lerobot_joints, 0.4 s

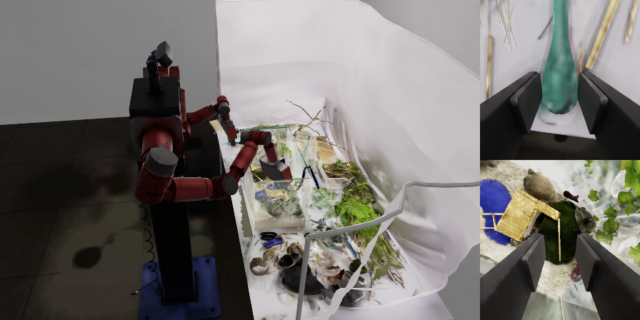R joints 156 -115 40 47 25 -95 -157, 501 -123 154, 28 1 -96, 48 -87 13, 32. L joints -89 -93 91 -115 6 104 -9, 357 500 21, 19 4 -98, 18 -98 -1, 36. Camera 119 -1553 1308, 11 82 -56, 99 -14 0
{"right_j1.pos": 155.8, "right_j2.pos": -114.8, "right_j3.pos": 39.8, "right_j4.pos": 46.8, "right_j5.pos": 25.2, "right_j6.pos": -95.5, "right_j7.pos": -156.6, "right_grip.pos": 42, "left_j1.pos": -89.2, "left_j2.pos": -93.1, "left_j3.pos": 90.9, "left_j4.pos": -115.4, "left_j5.pos": 5.5, "left_j6.pos": 103.7, "left_j7.pos": -9.4, "left_grip.pos": 46}

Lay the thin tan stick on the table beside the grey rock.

{"right_j1.pos": 157.2, "right_j2.pos": -113.4, "right_j3.pos": 35.8, "right_j4.pos": 46.5, "right_j5.pos": 30.0, "right_j6.pos": -94.4, "right_j7.pos": -155.4, "right_grip.pos": 40, "left_j1.pos": -92.0, "left_j2.pos": -94.3, "left_j3.pos": 90.1, "left_j4.pos": -118.2, "left_j5.pos": 6.7, "left_j6.pos": 109.1, "left_j7.pos": -7.6, "left_grip.pos": 41}
